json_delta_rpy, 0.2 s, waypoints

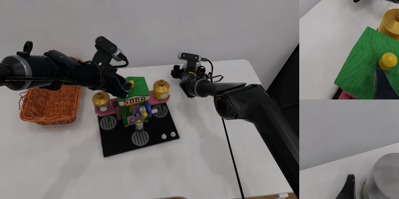R 652 -245 31, 84 -22 -49, -26 -97 -1, 74. L 430 25 228, 44 -55 -71, -78 -63 0, 27. Camera 8 -5 695, 60 -7 -80, -11 -99 0

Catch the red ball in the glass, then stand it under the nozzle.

{"right": {"position": {"x": -0.2, "y": 0.2, "z": -0.2}, "grip": 0.70}, "left": {"position": {"x": 0.0, "y": 0.0, "z": -0.2}, "grip": 0.26}}
